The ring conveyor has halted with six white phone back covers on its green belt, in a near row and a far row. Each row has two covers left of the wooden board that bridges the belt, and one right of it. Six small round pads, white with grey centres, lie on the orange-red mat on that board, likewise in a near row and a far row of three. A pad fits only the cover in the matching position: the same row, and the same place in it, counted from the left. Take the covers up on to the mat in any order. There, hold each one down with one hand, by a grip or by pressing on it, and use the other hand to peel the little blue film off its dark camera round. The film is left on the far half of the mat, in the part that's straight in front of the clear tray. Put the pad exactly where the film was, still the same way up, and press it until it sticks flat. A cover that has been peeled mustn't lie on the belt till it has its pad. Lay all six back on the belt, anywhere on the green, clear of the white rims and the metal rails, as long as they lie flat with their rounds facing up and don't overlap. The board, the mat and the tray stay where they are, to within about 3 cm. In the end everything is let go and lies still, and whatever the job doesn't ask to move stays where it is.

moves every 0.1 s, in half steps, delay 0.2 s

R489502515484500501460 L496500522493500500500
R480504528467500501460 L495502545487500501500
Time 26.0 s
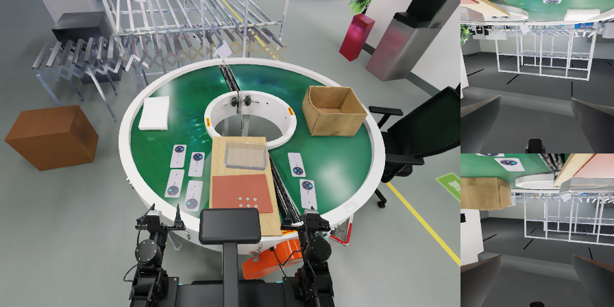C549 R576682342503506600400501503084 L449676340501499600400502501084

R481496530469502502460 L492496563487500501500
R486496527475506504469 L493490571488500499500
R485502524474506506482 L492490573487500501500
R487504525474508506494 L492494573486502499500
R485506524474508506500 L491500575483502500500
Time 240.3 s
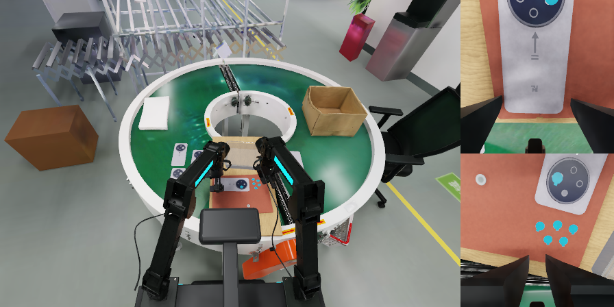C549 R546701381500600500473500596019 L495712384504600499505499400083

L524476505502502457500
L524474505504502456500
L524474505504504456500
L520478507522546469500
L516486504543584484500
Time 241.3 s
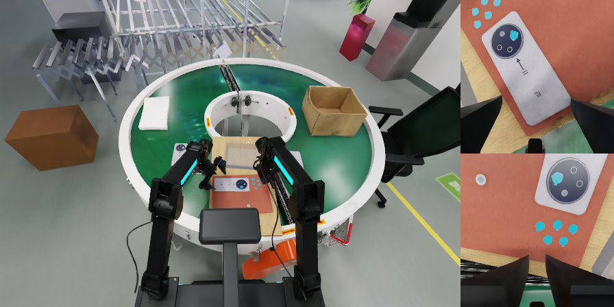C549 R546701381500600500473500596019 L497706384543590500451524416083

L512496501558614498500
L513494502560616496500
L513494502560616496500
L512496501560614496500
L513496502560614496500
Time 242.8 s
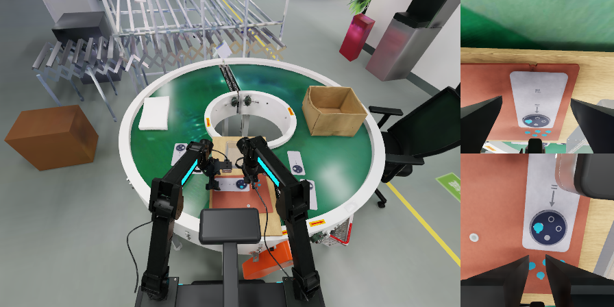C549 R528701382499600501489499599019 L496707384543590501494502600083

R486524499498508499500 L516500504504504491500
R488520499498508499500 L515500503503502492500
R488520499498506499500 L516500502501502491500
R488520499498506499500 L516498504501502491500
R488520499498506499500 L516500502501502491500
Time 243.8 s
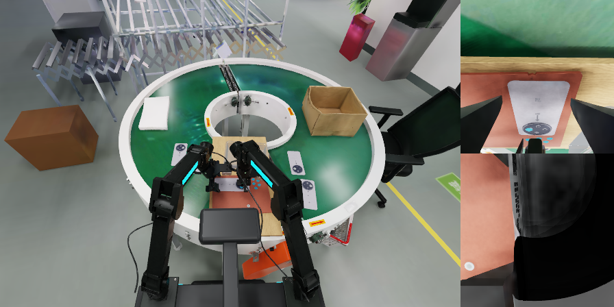C549 R523707382499600501497499600019 L497710384543590501496500600083

R501508498 L514496501501502491500
R501506498 L514494501500502493500
R500504500 L510494500
L506498499
hold
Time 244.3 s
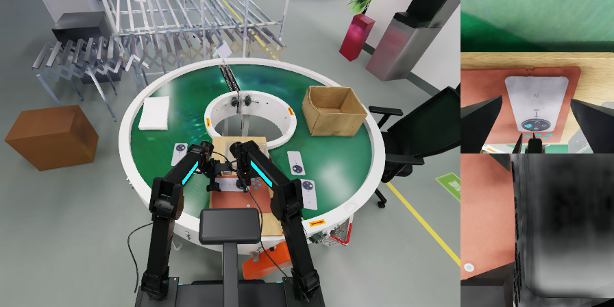C549 R523707382500600500498500600019 L498709385545589502496500600083

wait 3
L500506500
L500512500
L500516500
L500514503
L501512506
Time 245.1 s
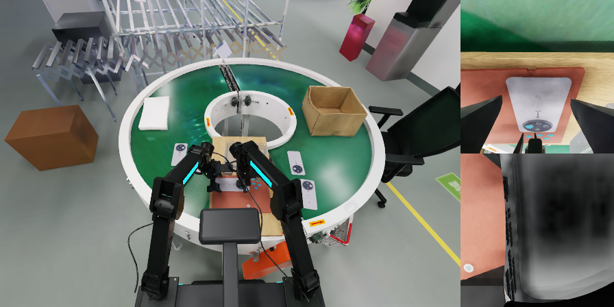C549 R523708382500600500498500600019 L498711384546589501497501600083

L501506506
L502504504
L500504503
L500504503
L502504504
L501504506
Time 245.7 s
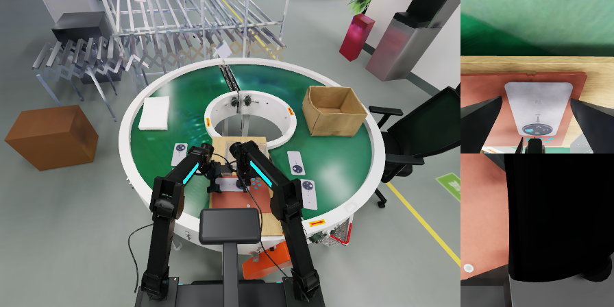C549 R523708382500600500498500600019 L498712384546589501497501600083

L500502503
L500502503
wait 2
L499504502502500501475
L499502502502500501475
R498506499 L497502500500500500485
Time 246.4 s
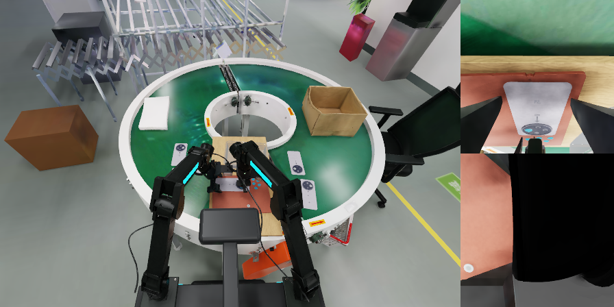C549 R523708382500600500498500600019 L499712384547588501497500600078

R498512499 L499502502500500500485
R497514500 L499500502502500501485
R497514500
R498514499
R500510500
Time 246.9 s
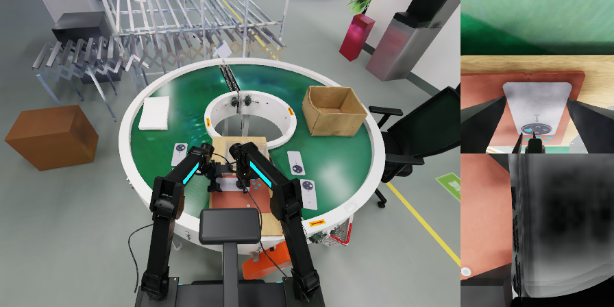C549 R522710382500600500498500600019 L499712385547588502497500600074

hold
hold
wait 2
R500502500500500500481
R500502500500500500481
R500502497498500499489
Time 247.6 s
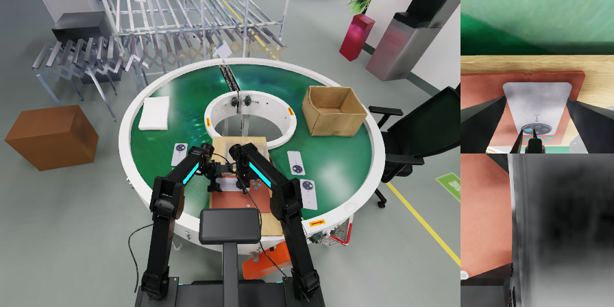C549 R522711382500600500498500600015 L499712385547588502497500600074

R500502497498500499489
R504488498498500499489
R507472497500498500490
R535470496500488500490
R562470496500480500490
R566474498500482500490
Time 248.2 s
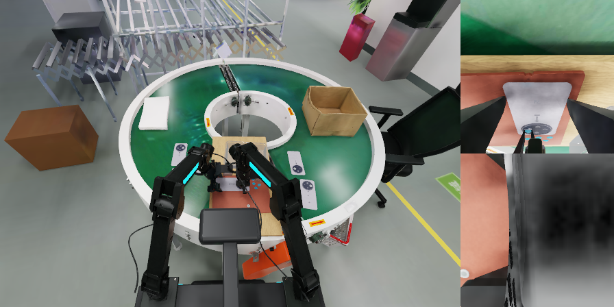C549 R523710382500600500496500600011 L499712385547588502497500600074

R563482498502480501490
R557488496502476501490
R552488500503478502490
R535488503505484504490
R525492503503486502490
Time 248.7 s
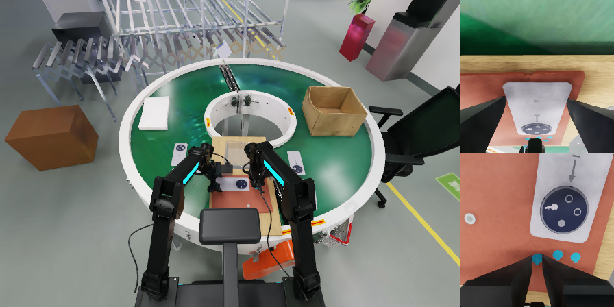C549 R539708380501600498483502599011 L499712385547588502497500600074

R519496501503488502490
R520498500503490502490
R518496503503492502490
R511492505505492504490
R505496504503494502490
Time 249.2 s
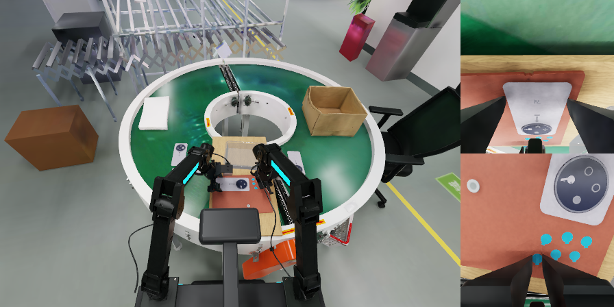C549 R545710379501600498475503597011 L499712385547588502497500600074

R498500503
R495502504
R495504504
R496502502
R496496502
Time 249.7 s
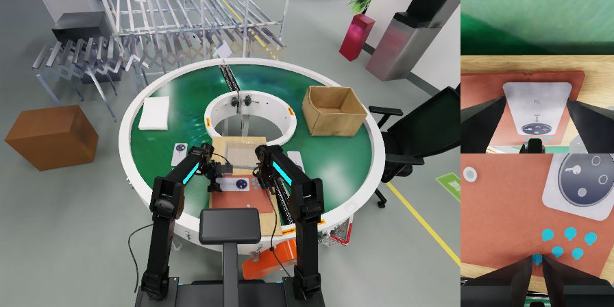C549 R547711380501600498473502596011 L499712385547588502497500600074

R496494502
R496494502
R496494502
R496494502
R496494502
R496496502
R496496502
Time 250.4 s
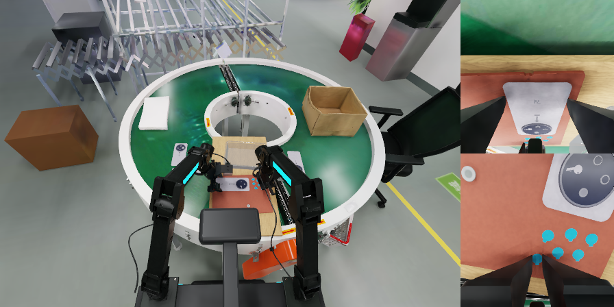C549 R547712380501600499473502596011 L499712385547588502497500600074

R499496502
hold
hold
R502496501
hold
hold
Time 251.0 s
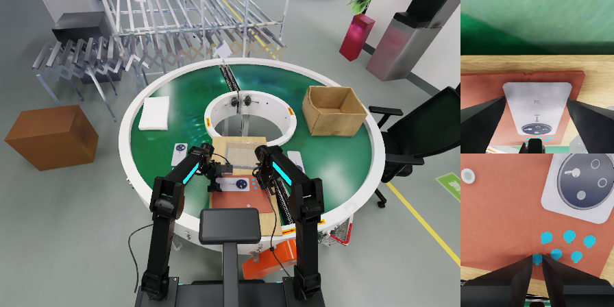C549 R546712380500600499472501596011 L499712385547588502497500600074

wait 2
R501500498500500500514
R500500500501500498513
R495486494500500500509
R492470487
R476468465
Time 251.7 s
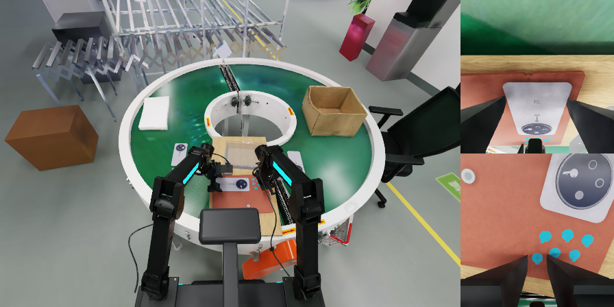C549 R546711380500600500472500596022 L499712385547588502497500600074

R461476448
R463490452
R465498456
R463500452
R462500453
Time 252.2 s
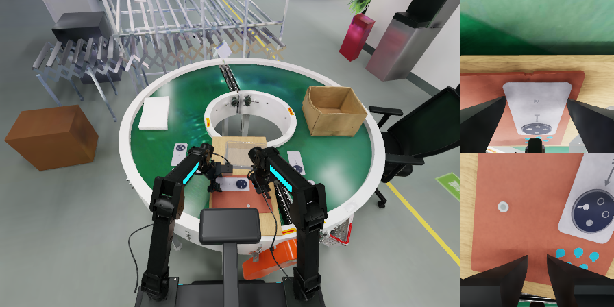C549 R539705371500600499471500596023 L499712385547588502497500600074

R466502458
R475508467
R478510472
R486506485
R491508489
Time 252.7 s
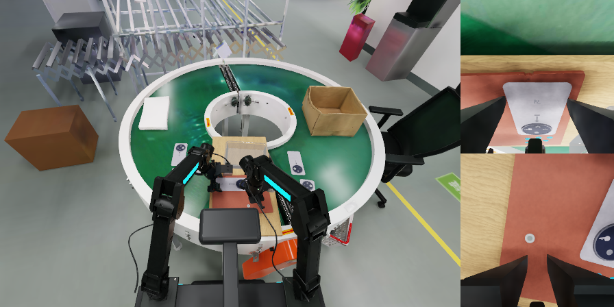C549 R532706360500600499471501596023 L499712385547588502497500600074

R491512489
R493510490
R495512496
R500516500
R502516501
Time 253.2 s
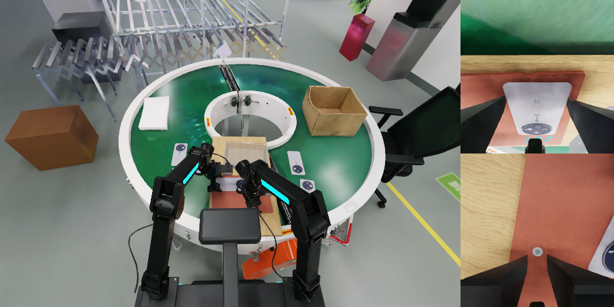C549 R529708357500600499471501596023 L499712385547588502497500600074

R500516500
R500518500
R500514500
R502514501
R501516498
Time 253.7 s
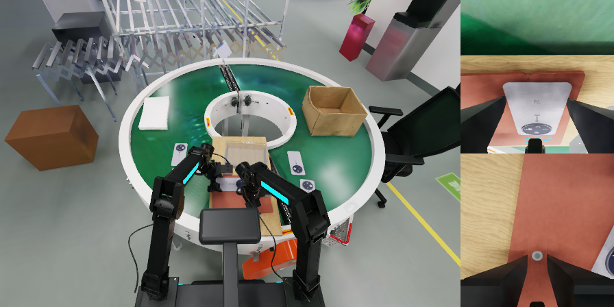C549 R529710357499600500472500596023 L499712385547588502497500600074

R501514498
R503508500
R503506500
R503506500
R501506498
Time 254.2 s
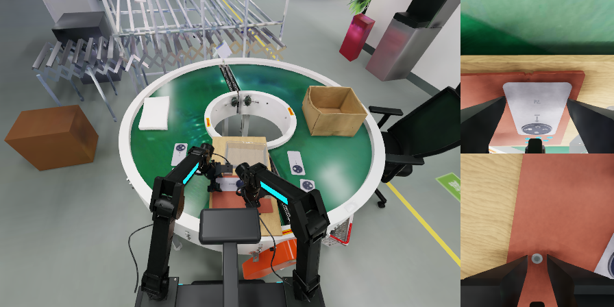C549 R529712357499600500472500596023 L499712385547588502497500600074

R503506500
R501504498
hold
hold
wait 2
R500502500500500500477
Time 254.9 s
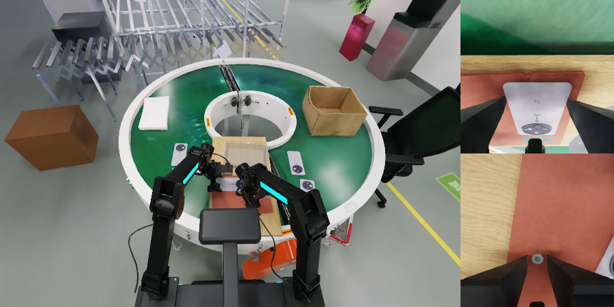C549 R529712357500600500472500596023 L499712385547588502497500600074

R500502500500500500477
R501502496497500500489
R501502496497500500489
R501488498498500499489
R501474498
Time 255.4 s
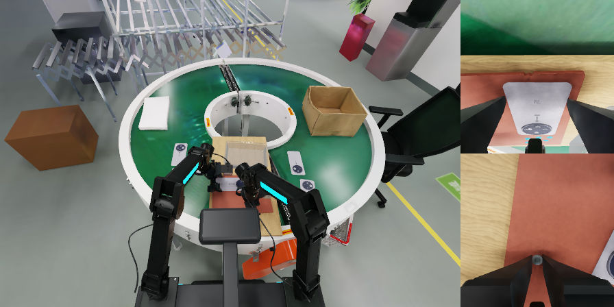C549 R529712358500600501472499596012 L499712385547588502497500600074

R491464526
R482458556
R486472547
R490484545
R487488552
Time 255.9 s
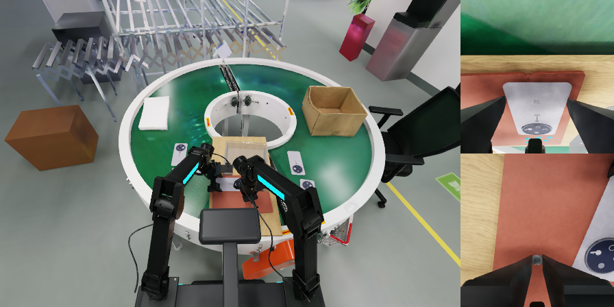C549 R527707363500600500473500596012 L499712385547588502497500600074

R485490556
R493490534
R493498527
R493502527
R493504527
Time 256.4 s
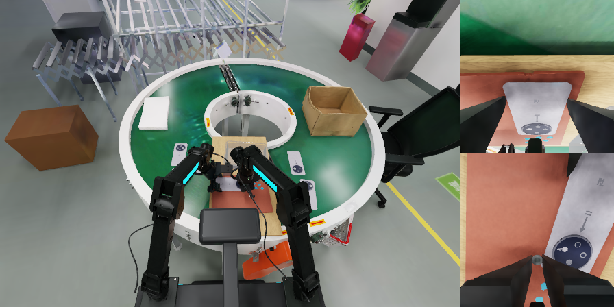C549 R524706374501600499473501596012 L499712385547588502497500600074

R494502523
R495500521
R494500518
R496500516
R496500516
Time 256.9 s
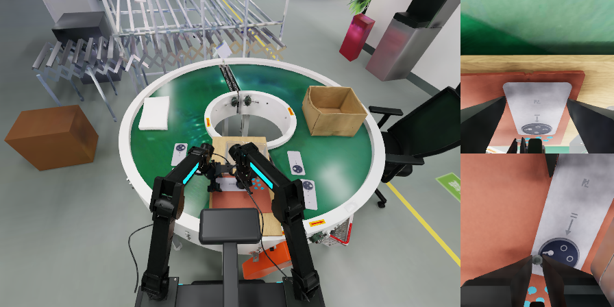C549 R522707378501600499473501596012 L499712385547588502497500600074

R496500516
R497498510
R500496507
R501494506
R499494504
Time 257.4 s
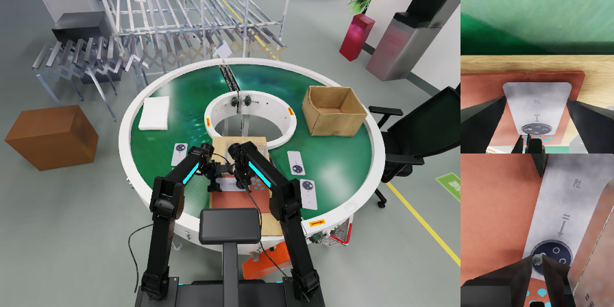C549 R522709380501600499473501596012 L499712385547588502497500600074

R498496506
R498496506
R499496504
hold
hold
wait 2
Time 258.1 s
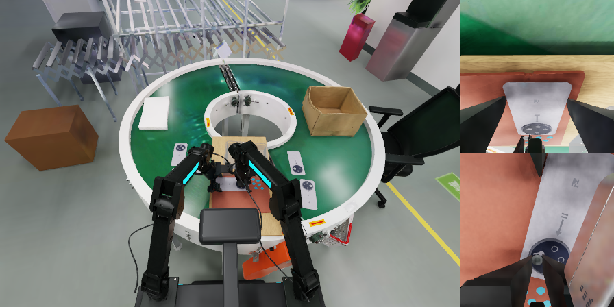C549 R522708381501600500472501596012 L499712385547588502497500600074

R499504502
R499510504
R500516503
R502514501
R500514500
R498514499
R500512497
R500506500
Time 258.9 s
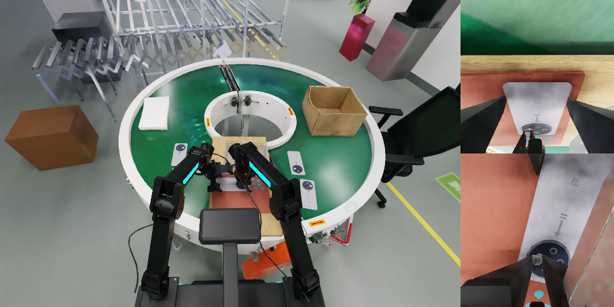C549 R522710382500600500472500596012 L499712385547588502497500600074

R500504500
R500504500
hold
R500504500
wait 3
R500502500500500500514
R500502500500500500509
R500502500502500501506
R498502506
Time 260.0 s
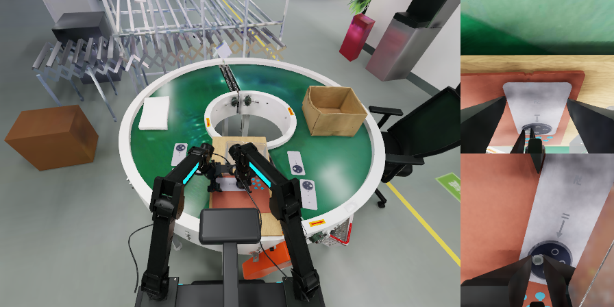C549 R522711381501600499472501596017 L499712385547588502497500600074

R497488508
R497472508
R499476502
R504484495
R504492495
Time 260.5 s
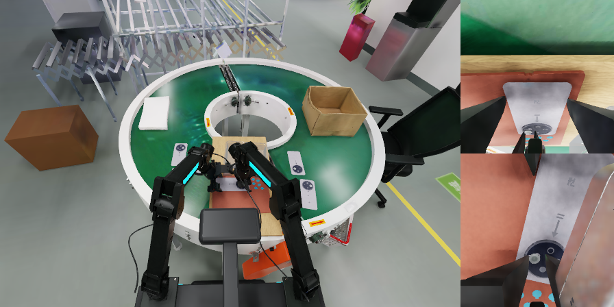C549 R522709382499600501472499596020 L499712385547588502497500600074

R502492497
R502492497
R502492497
R501492498
R501492498
R500494500
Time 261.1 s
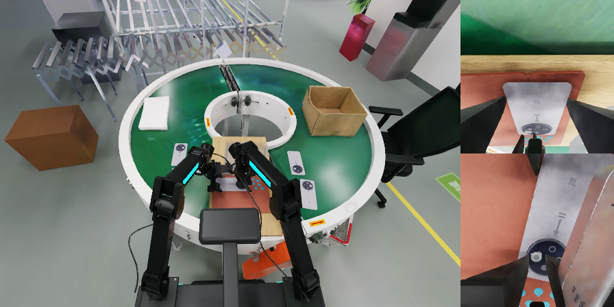C549 R522709382500600500472500596020 L499712385547588502497500600074

hold
hold
hold
R500500500500500500486
R500500500500500500486
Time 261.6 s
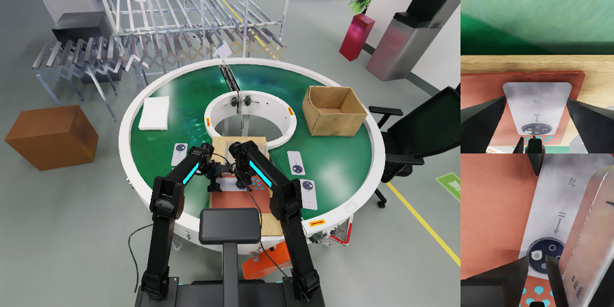C549 R522708382500600500472500596020 L499712385547588502497500600074

R500506500500500500494
R502512501
R502518501
R502514501
R500512503
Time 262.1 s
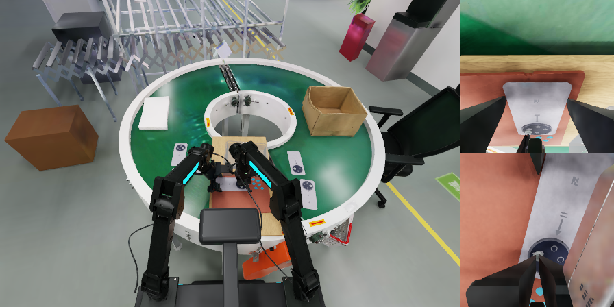C549 R522709381500600500472500596003 L499712385547588502497500600074

R500514503
R500512503
R500510503
R500510503
R500510503
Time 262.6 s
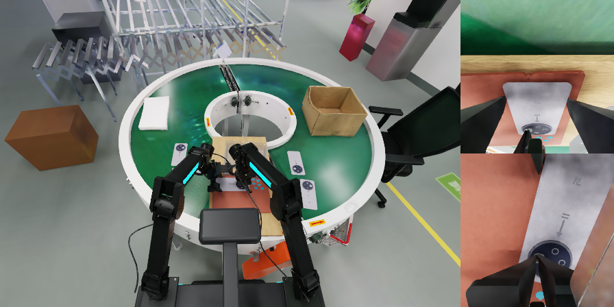C549 R522710381500600500472500596003 L499712385547588502497500600074

R500510503
R500510503
R499508502
R499508502
R499490502500500500540
R500470503500500500540
R519440494498500499540 L499480502
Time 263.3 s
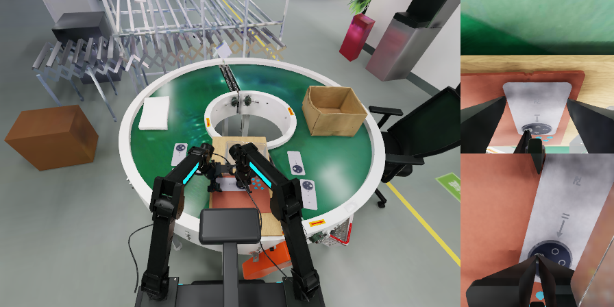C549 R522710381500600500472500596009 L499712385547588502497500600074

R541416480497500498540 L499458502
R560428474497500498535 L496442495497492500490
R569448473498500499519 L498436489495484496490
R567466472498498499506 L498432489494478495490
R569476473 L494438488494472495490
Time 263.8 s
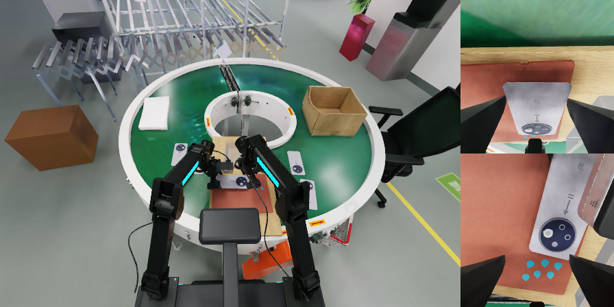C549 R527697380499600501473499596077 L498708386545589504496497600074

R570480474 L489444485494468495490
R569484476 L486446485495468496490
R568486477 L479450488496468495490
R568490477 L473454486496466495490
R569492476 L469458485498466496490
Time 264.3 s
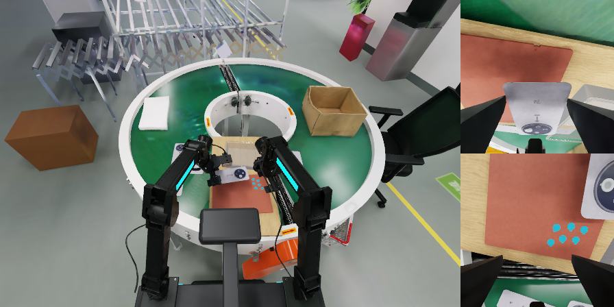C549 R547692373500600499473501596083 L496695384543589513475498597074

R540494485 L458464480498460496490
R511494495 L446470476498456496490
R494496501 L439484476498452496490
R496496499 L439496476499452494490
R496496499 L443510476501452496490
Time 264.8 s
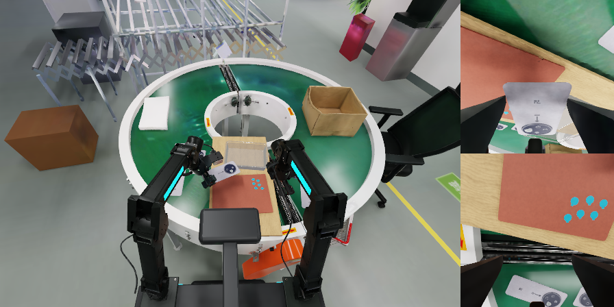C549 R558692370500600500473500596083 L486689379537590524447499585074

R496496499 L447518481502452494490
R497496498 L454528485502452494490
R498496499 L458532487504452495490
L464538492504452495490
L468540497504452495490
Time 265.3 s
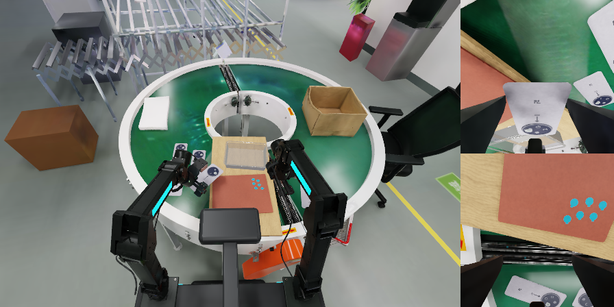C549 R558691369500600500472500596083 L473697372526590535420500560074

L474544499504452495490
L480546500505452496490
L488544503505454496490
L491540506505458496490
L494534508504462495490
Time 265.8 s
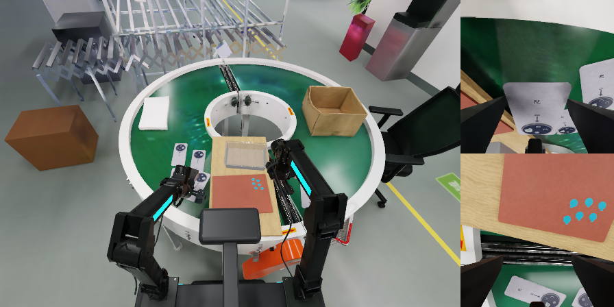C549 R557691369500600500472500596083 L466710369512590541405499531074

L497530508504466495490
L498512506504478495490
L498510506502488497490
L500512507504494498490
L499510504
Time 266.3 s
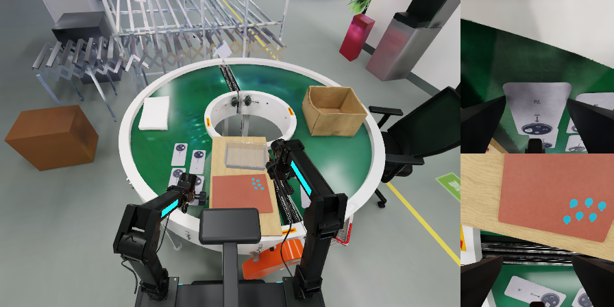C549 R557691369500600500472500596083 L465720369502590544400500505074

L501506506
L501506506
L500506503
L499506504
L501506506
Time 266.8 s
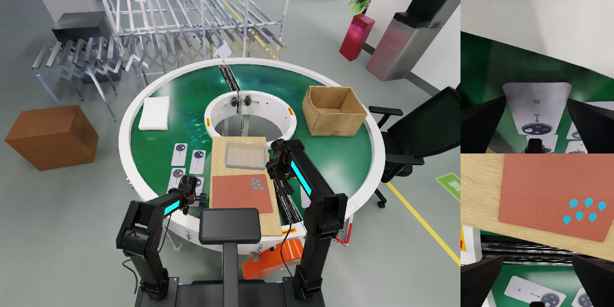C549 R557691369500600500472500596083 L465724370501589545400499504074

L501502506
L501500506
L500504503
hold
hold
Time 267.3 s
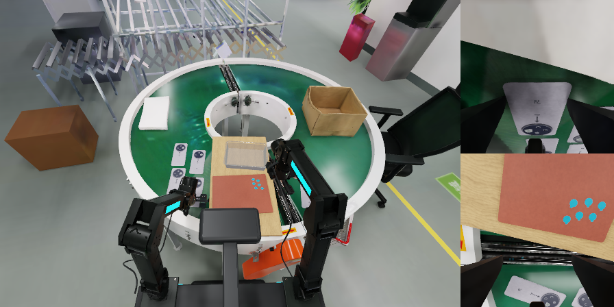C549 R557691369500600500472500596083 L465726370501589545400499504074

hold
hold
hold
hold
hold
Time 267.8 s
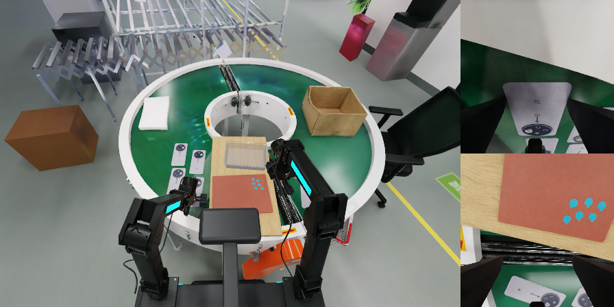C549 R557691369500600500472500596083 L465727371501589546400500503074

L500500497498500499514
L500500497498500499511
L498500499498500499508
hold
L503478500
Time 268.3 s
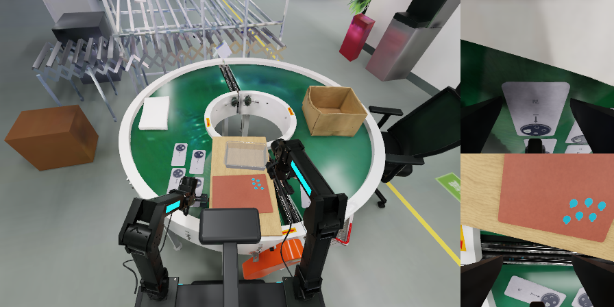C549 R557691369500600500472500596083 L465727370501589545400500502082

L503456500
L500416503
L497390500
L478386489502500501500
L460396476
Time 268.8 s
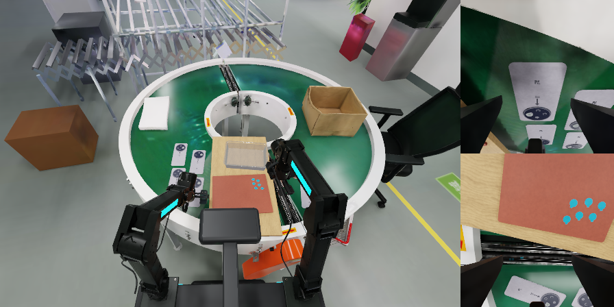C549 R557691369500600500472500596083 L465715370502589545400501502083

L470442481
L490482490
hold
L500498503
L501494506
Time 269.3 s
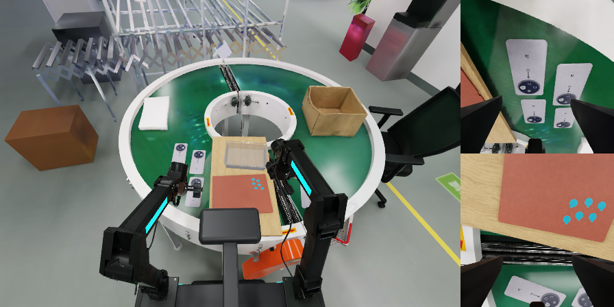C549 R557691369500600500472500596083 L460699367501589545400500502083

L501494506
L499496504
hold
hold
hold
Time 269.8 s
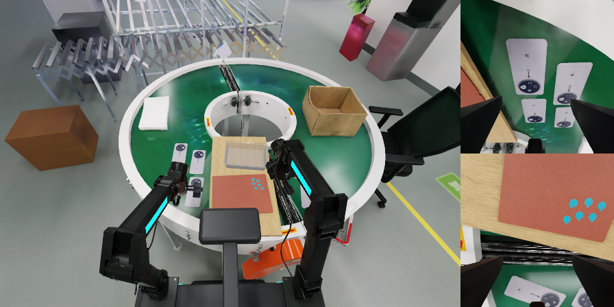C549 R557691369500600500472500596083 L460699368501589545400500502083

hold
hold
hold
hold
hold
